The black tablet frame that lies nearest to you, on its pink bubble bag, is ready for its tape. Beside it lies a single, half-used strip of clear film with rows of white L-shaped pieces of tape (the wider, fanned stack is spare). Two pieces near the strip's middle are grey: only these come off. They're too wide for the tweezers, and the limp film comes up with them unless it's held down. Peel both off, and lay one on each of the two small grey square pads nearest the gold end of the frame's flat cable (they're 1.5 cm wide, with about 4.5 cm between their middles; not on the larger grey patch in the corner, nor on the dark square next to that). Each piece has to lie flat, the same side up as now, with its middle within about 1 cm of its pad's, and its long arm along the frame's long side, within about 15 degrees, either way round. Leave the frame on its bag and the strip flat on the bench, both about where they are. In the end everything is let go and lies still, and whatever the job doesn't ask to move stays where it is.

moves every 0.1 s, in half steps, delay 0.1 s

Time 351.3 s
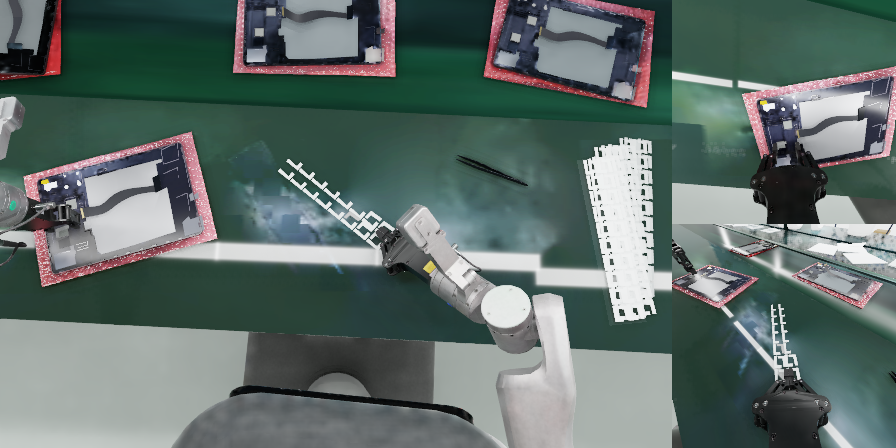C577 R515712291441558556569500572000e568674176 L389707291499600506599500516033e370615217

R504498498 L601474508507526501500
L624480510508532498500
L636484511510534497500
L641490508508536498500
L643494507508536498500
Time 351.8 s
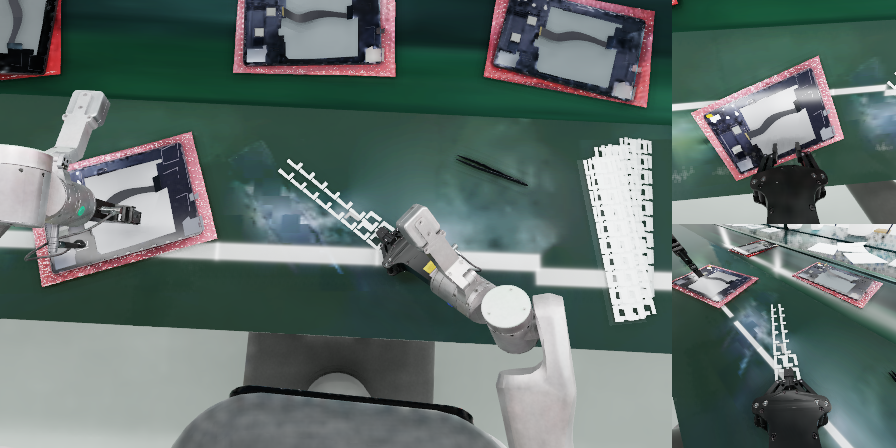C577 R516712291441558556569501572000e568674176 L417702293502599513600499491033e371616224

L643498507508536498500
L641502503506536499500e535534594
L641506503504536500500e548542601
L647510501501536497500
L643512503499536498500
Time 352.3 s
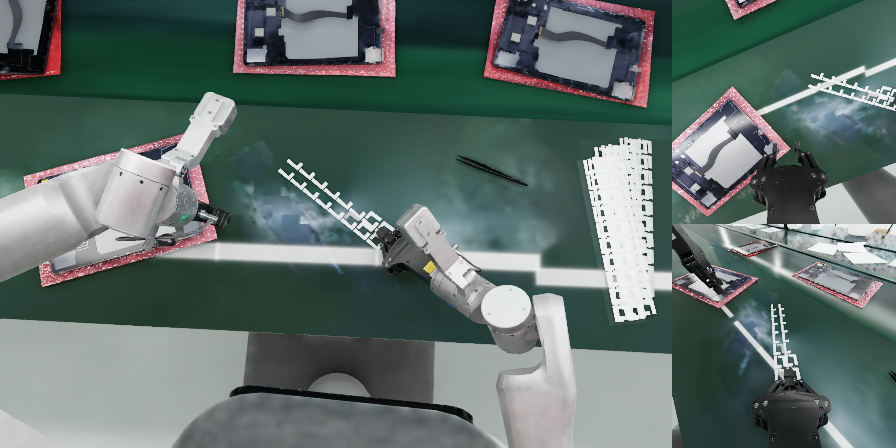C577 R516712291441558556569501572000e568674176 L452702295508598518592500461033e380621247

L641512506502534499500
L641516506498534501500
L640520504496536502500
L623520504496530505500
L608522500495522507500e614490565
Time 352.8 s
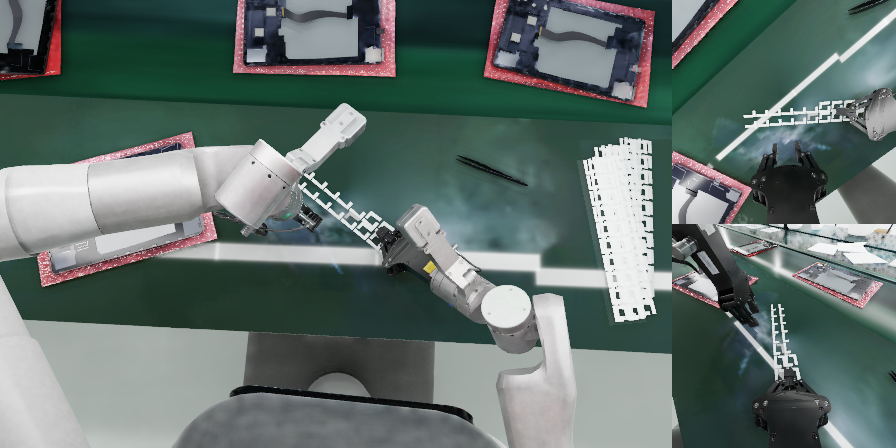C577 R516712291441558556569501572000e568674176 L487705297512598514576499435033e403627271

L582520502493512508500e601478551
L563514508493504508500
L539512507495500507500
L524508503497500506500
L510504502e522480509
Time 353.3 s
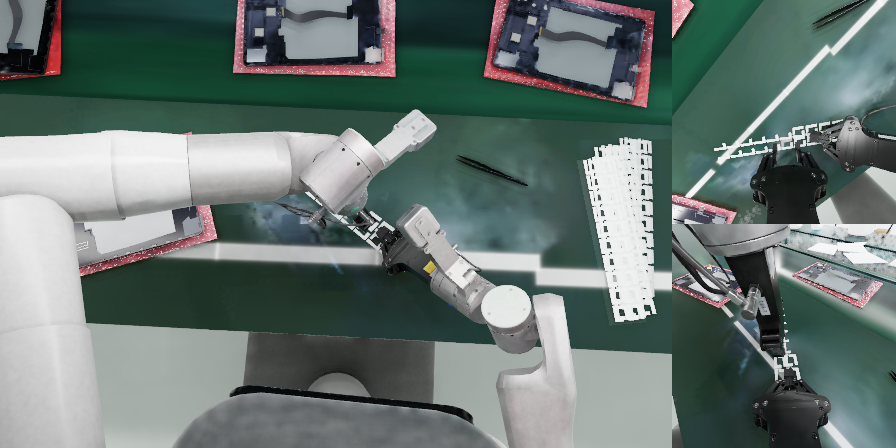C577 R516712291441558556569501572000e568674176 L504709297508599507571499430033e423625281

Le512480505
hold
hold
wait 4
L498504501498500501500
L498508501
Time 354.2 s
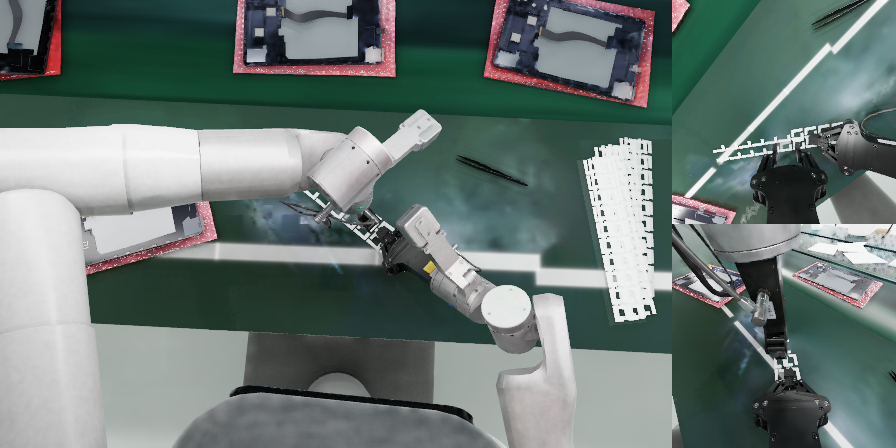C577 R516712291441558556569501572000e568674176 L505709297506600506571500430033e426622282

L500510500497502504500
L499508498e513486504
R502498499 L500506500496500502500e511484503
L497504504
L499506503497500504500
